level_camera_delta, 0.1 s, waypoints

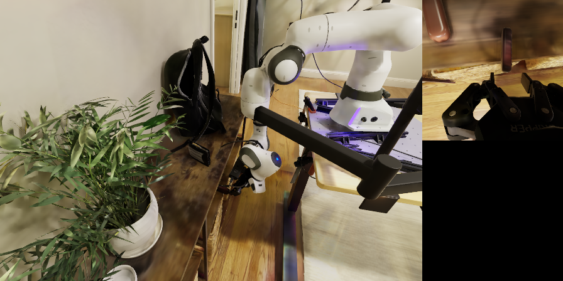R 118 908 728, -46 86 22, 42 -1 91, 54. Camera 656, 0 62 79, 100 0 0

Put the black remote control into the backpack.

R504510501500500501500
